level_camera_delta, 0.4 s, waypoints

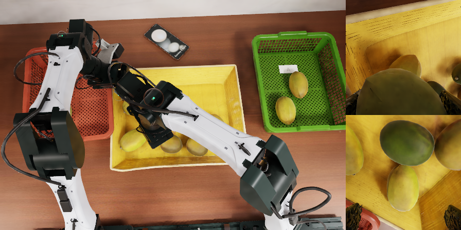R -80 762 246, -21 97 9, 55 19 -82, 80. L -163 779 388, 47 88 6, 87 -45 -17, 65. Camera 898, -1 94 35, 100 1 0

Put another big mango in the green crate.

R477504501501503496501 L487475499502486494495
